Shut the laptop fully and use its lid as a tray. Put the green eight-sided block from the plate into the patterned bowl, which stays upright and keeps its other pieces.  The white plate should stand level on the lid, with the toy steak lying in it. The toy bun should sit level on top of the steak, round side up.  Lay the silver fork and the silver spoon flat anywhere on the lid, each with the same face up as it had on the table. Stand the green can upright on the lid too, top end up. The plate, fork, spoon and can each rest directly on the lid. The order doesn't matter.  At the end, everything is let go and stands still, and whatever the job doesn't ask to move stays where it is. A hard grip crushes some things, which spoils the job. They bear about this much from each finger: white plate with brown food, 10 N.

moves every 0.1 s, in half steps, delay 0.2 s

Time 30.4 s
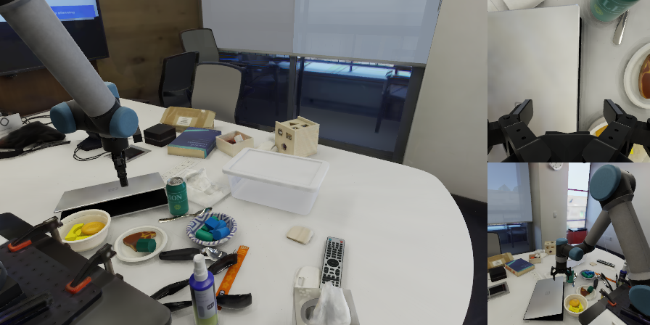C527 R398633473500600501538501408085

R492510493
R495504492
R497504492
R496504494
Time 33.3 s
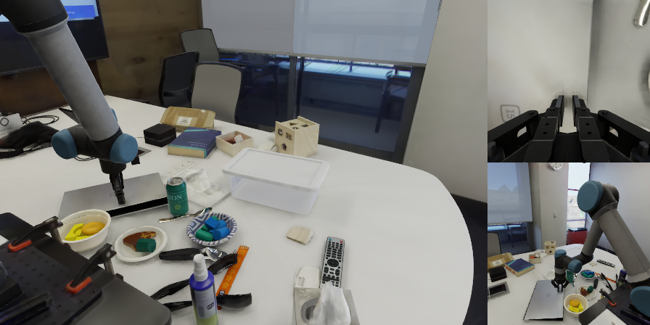C527 R394649471500600499538499408012

R504504506
R504504506
R504504506
R502504505
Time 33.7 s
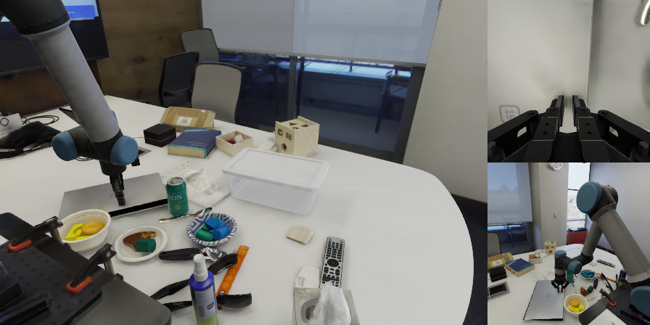C527 R393650471500600499538499408012

R502504505
R504504506
R504504506
R504504506
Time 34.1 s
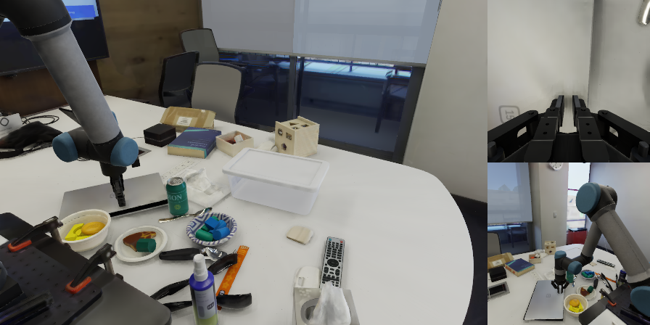C527 R393651471500600499538499408012

R502504505
R502504505
R504502506
R504500506
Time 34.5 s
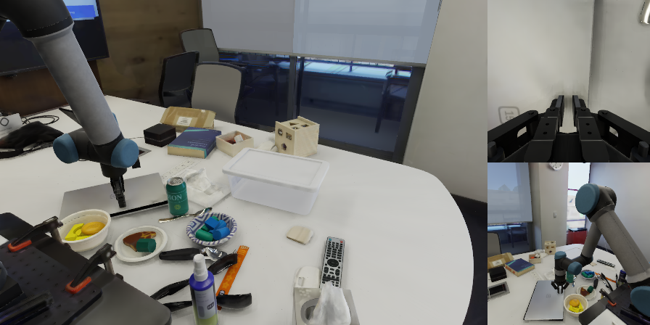C527 R393652471500600499538499408012

R504498506
R503498503
R503498503
R503498503
hold
R502502501
R500504500
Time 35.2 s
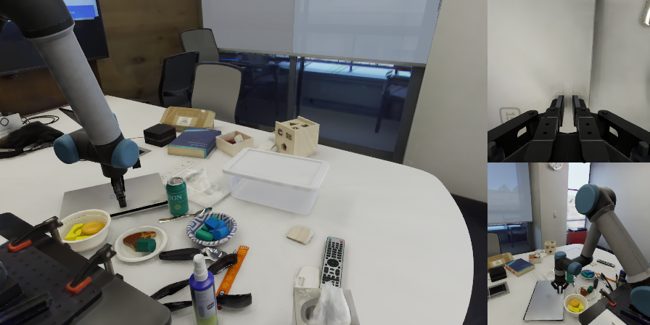C527 R394652472500600500539500408012

R500506500
R500506500
R500506500
R500506500
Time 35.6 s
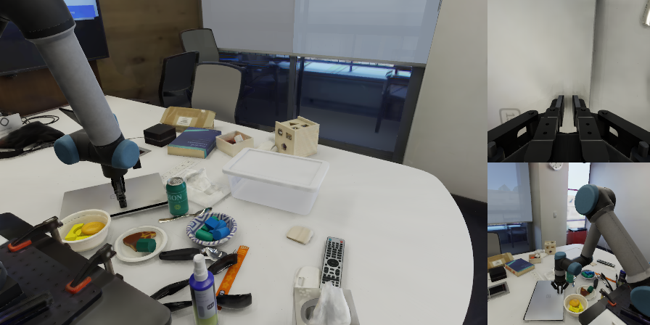C527 R394653472500600500539500408012

R500506500
R500506500
R500506500
R500506500
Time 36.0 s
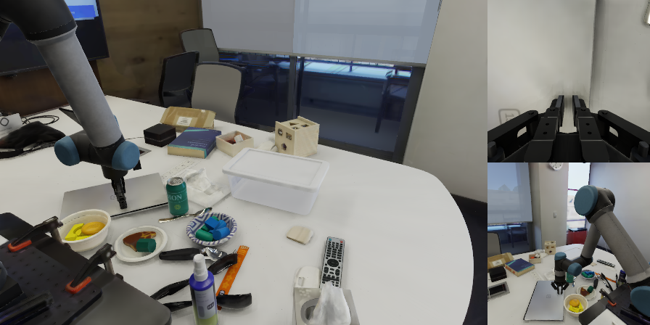C527 R394654472500600500539500408012

R500500500
R500500500
R500498500
hold
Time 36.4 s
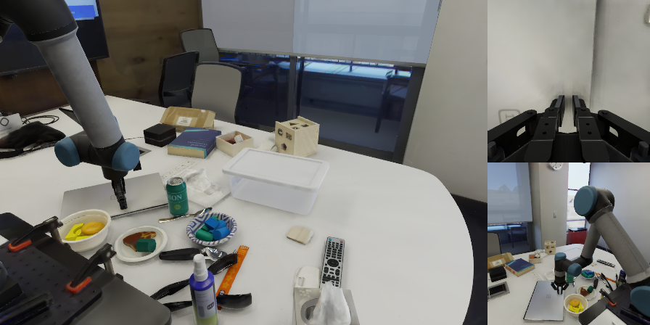C527 R394654472500600500539500408012

hold
R500480500500500500540
R500460500500500500540
R524434499500500500540
